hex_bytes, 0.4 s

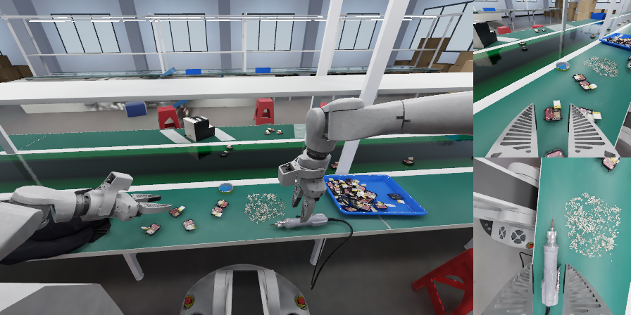R 211 498 469, -1 100 8, -16 -8 98, 57. L -276 497 514, 53 57 62, 76 0 -65, 63. Base. Camera 583, -1 51 86, 100 1 0

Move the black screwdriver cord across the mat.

7D280A6817ED7FB80C8528088167C47FC7F280477D800800800
